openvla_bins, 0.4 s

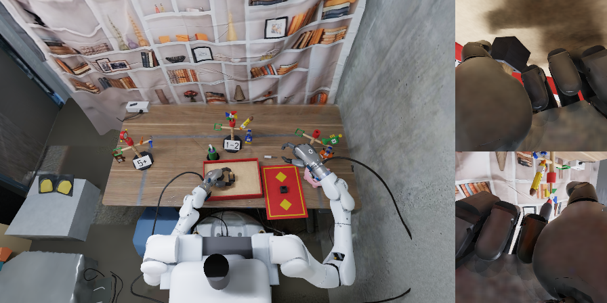R 269 7 1225, -64 -3 77, 1 100 5, 30, tips -38 -144 234, -36 -182 233, -9 -140 134, 11 -142 126, 27 -153 114. L 16 154 1455, 72 30 63, -16 -81 57, 51, tips -45 140 230, -45 202 230, -13 148 138, 9 151 137, 24 157 120. Camera 1416, -2 -47 -88

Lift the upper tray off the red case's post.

128 128 128 128 128 128 87 128 128 128 128 128 128 128 128 128 128 128 128 128 128 128 129 127 128 128 127 127 0 131 134 127 131 120 127 128 128 128 128 128 128 128 128 128
